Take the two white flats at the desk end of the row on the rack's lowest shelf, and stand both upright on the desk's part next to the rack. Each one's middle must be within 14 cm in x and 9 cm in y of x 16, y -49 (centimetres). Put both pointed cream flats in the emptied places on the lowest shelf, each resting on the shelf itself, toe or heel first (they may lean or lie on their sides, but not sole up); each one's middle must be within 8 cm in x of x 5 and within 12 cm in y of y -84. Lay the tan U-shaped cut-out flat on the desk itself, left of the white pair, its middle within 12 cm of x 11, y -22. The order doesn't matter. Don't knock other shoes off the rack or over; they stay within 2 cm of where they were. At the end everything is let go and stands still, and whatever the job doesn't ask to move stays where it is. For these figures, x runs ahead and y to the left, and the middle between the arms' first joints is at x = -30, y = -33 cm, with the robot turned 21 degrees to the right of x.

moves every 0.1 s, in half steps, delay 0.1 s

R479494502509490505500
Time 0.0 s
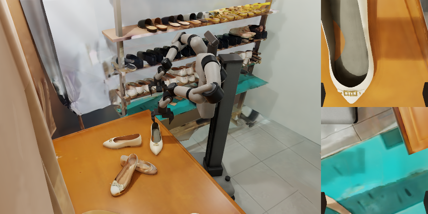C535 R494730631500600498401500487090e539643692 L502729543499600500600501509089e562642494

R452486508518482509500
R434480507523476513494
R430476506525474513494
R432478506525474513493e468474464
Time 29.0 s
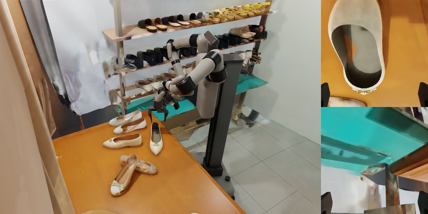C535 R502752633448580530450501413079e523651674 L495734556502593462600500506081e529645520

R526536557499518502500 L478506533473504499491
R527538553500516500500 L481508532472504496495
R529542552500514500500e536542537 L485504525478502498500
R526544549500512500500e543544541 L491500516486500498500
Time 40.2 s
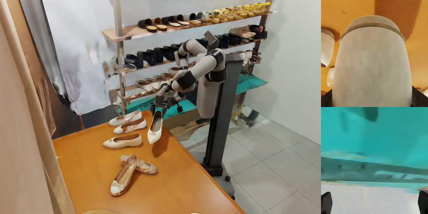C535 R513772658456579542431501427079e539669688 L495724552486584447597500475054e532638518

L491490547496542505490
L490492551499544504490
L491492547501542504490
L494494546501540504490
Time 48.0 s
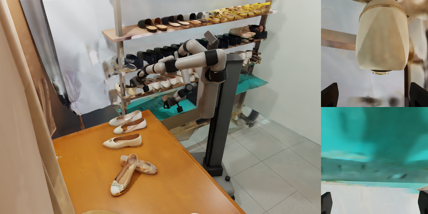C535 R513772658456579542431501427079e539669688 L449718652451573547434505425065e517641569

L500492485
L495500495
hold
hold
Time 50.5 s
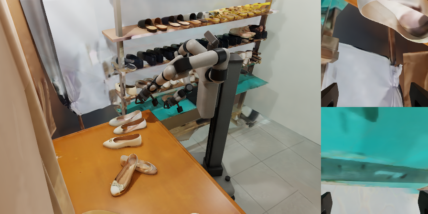C535 R513772658456579542431501427079e539669688 L460722596440576524466503406065e529625531

L507508429499480498500
L507508427499480498500
L507510427499480498500
L507510427501480498500
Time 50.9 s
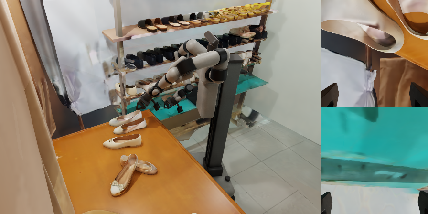C535 R513772658456579542431501427079e539669688 L461724583439578515478502402065e533625526

L507510429501482498505
L509514428499482498505
L509514430499482498500
L510514432501484498500
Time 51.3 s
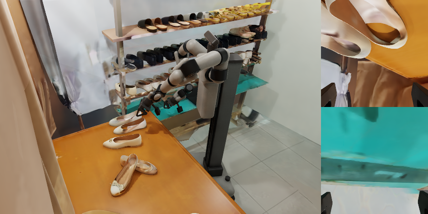C535 R513772658456579542431501427079e539669688 L462727566438578505493501400069e537624521

L508516432501486498500
L510520432501488498500
L510522432501488498500e522516467
L508520432502490499500e524518465
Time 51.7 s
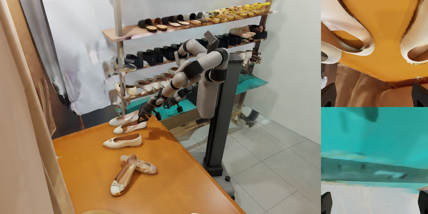C535 R513772658456579542431501427079e539669688 L464730552438579498502500400069e540625517

L509520436501492498500
L505512458
L505510472501498498500
L505512474
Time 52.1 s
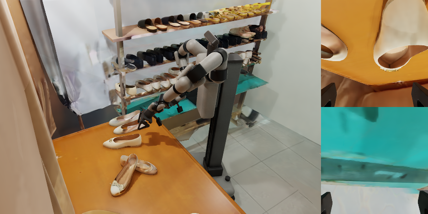C535 R513772658456579542431501427079e539669688 L464732543439579495508499400069e543627513

L505514472502498499500e511514482
L507512475e514514481
L505508481
L503506488
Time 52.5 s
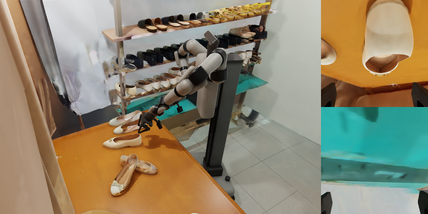C535 R513772658456579542431501427079e539669688 L465735537440579494510500400069e545629510

L500504492500500500500
L502504492
L502504492
L501504488
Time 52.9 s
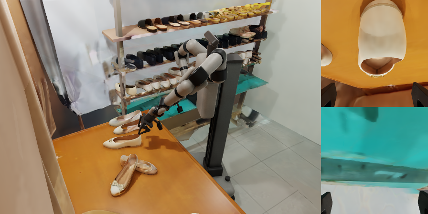C535 R513772658456579542431501427079e539669688 L465735535440579493510499401069e545629510

L503504490
L503504497e507508489
L502502501e507508491
hold
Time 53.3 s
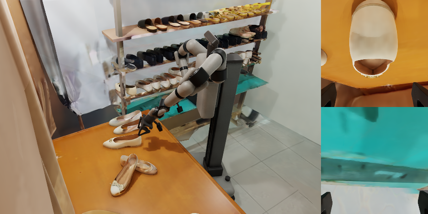C535 R513772658456579542431501427079e539669688 L465736533439579493511499401069e546630509

L504502507
L502502509
L503500505
hold
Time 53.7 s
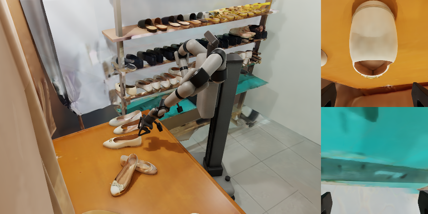C535 R513772658456579542431501427079e539669688 L466736533440579493510499401069e546630508

hold
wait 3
L486526498501498498500
L472554496
L474558497
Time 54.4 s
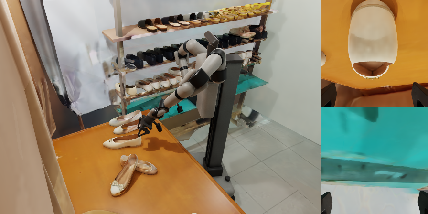C535 R513772658456579542431501427079e539669688 L464738532440579492512499401069e545632509

L481552509
L473542509
L476528506
L490520508
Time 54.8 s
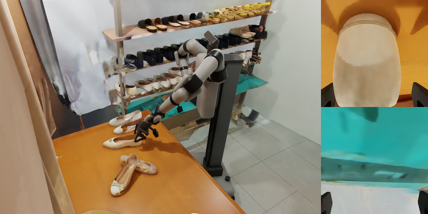C535 R513772658456579542431501427079e539669688 L459748531441580492512499401069e539640510

L494508507
L493502504
L496500507502502501460
L496500505502500501460
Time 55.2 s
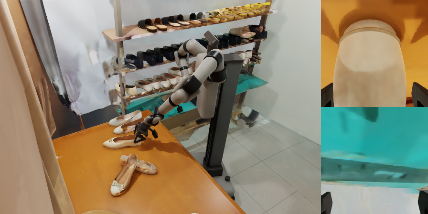C535 R513772658456579542431501427079e539669688 L458749532441580493511500401056e538642511

L498502501502500501460
L497500503502500501460
L499500504502500501460
L499500504500500500460
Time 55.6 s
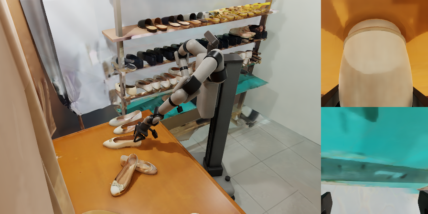C535 R513772658456579542431501427079e539669688 L458749532441580493511500401053e538641511

L506462510
L512422518
L525398532
L523392521496496505490
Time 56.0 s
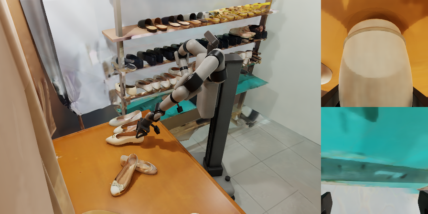C535 R513772658456579542431501427079e539669688 L462742538442582496509502400053e541636510

L527414514497496503490
L529436514
L514464502
L503482490
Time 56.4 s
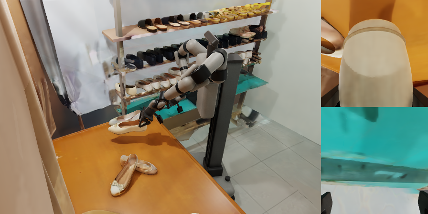C535 R513772658456579542431501427079e539669688 L467728543441581496509502400053e548626510

L499496487
L499496487
L499496487
L499496487
L500496492
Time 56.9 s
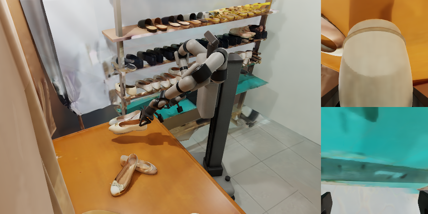C535 R513772658456579542431501427079e539669688 L467727543441581495509501400053e549625510

L499496496
hold
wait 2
L514492525499506502490
L530484550501512504490
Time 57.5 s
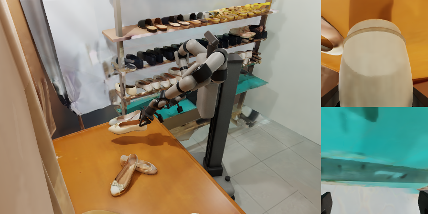C535 R513772658456579542431501427079e539669688 L467726542441580494510500401053e549624510

L533482561503516505490
L530480558500518506490
L529478554500516508490
L530478558502516509490
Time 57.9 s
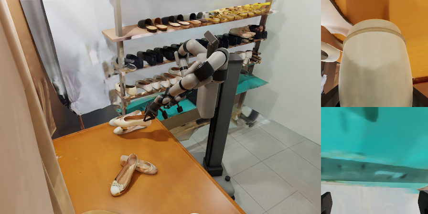C535 R513772658456579542431501427079e539669688 L474723553439579501500502400053e551622510

L533480563502518507490
L533480561500518506490
L533478561500516506490e508504492
L533480563500518506490e507506491
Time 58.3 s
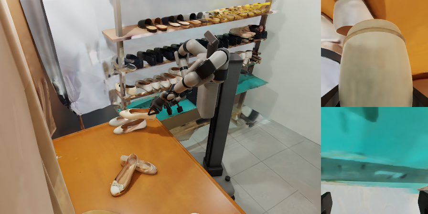C535 R513772658456579542431501427079e539669688 L482719566435576509487502401053e553620510

L534480563502518507490
L538488558501516504490
L539486563503516505490
L533480567502518507490
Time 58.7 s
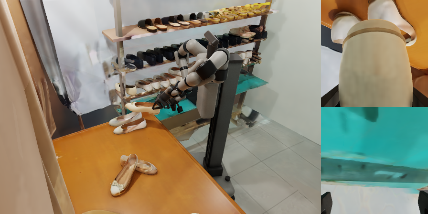C535 R513772658456579542431501427079e539669688 L489716577434574517478503402053e553620510

L535478570502520507490
L534484572500520506490
L530484572500520506490e475510510
L529486574503520505490e472512511
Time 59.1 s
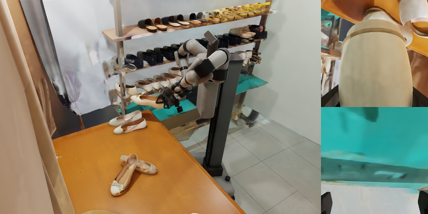C535 R513772658456579542431501427079e539669688 L495712589433571524467501406053e550620512

L524488577505520505490
L522496579503520505490
L517492583502520507490
L508496583502520507490
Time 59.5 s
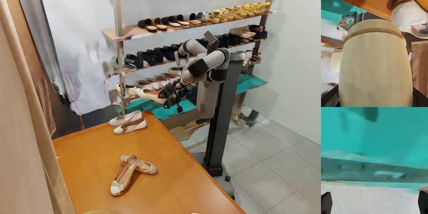C535 R513772658456579542431501427079e539669688 L498710601434568532457501410053e544621516

L500504583503520505490
L493506579503518505490
L490510576503516505490
L483514576501516504490
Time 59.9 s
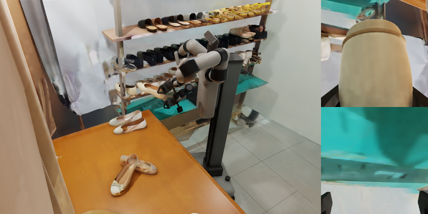C535 R513772658456579542431501427079e539669688 L497711616436565540447500415053e534625523

L480514573501516504490e457524552
L480514565503514503490
L485514554504510499490
L485512546502508499490
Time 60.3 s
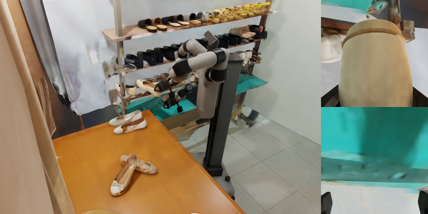C535 R513772658456579542431501427079e539669688 L491713627436563545441498419053e527629532

L495508534502508499490
L498508529502508499490
L499506527502506499490
L495504528502506501490
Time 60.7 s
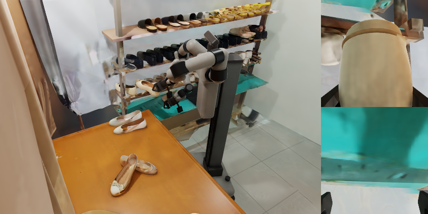C535 R513772658456579542431501427079e539669688 L488715631437563546439498421053e524632535

L499502527502506499490
L500504523502506499490
L500504521504506499490
L500504521502506499490
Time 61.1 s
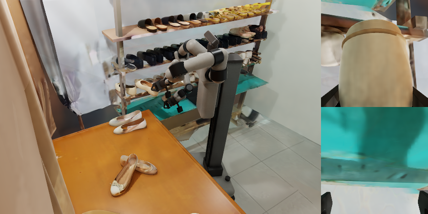C535 R513772658456579542431501427079e539669688 L486717634438563547438498422053e523634537

L500502521
L502500521
L505500518
L507500512
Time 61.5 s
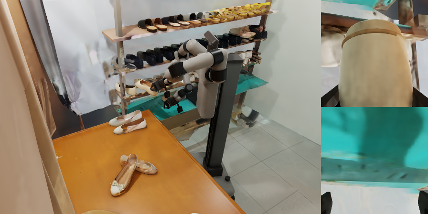C535 R513772658456579542431501427079e539669688 L485717636438562548437497422053e522634539

L507498512
L507498512
L506500508
L503500505
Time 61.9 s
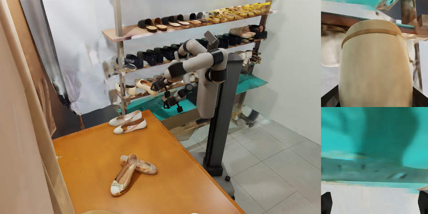C535 R513772658456579542431501427079e539669688 L486717637439562549437498423053e522635539

hold
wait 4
L478504519501500502490
L456506540
L455506544503502503490
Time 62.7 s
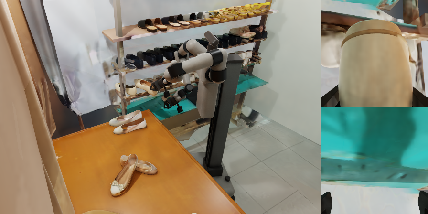C535 R513772658456579542431501427079e539669688 L483717639439562549436498423053e521636541

L462506548
L458514547
L454508547502502501490
L459516545499502498490
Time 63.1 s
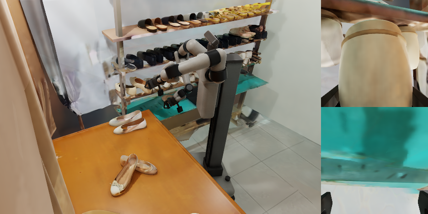C535 R513772658456579542431501427079e539669688 L473718648438560551435498424053e517641549

L464526542495502495490
L473534536492502490490
L480540526490500485490
L488542515488500484490
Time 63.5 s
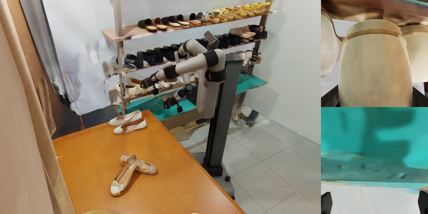C535 R513772658456579542431501427079e539669688 L465724656442565549434498425053e516646558

L491538510491500489490
L495526503495498495490
L500518500
L501510498
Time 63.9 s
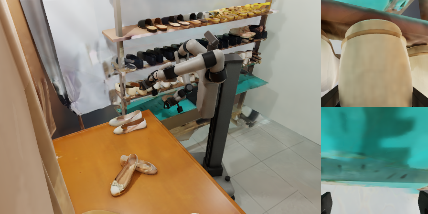C535 R513772658456579542431501427079e539669688 L463729658446571546434499424053e515649564

L501506496
L501504496498500499514
L501504496498500499513
L501504496498500499512
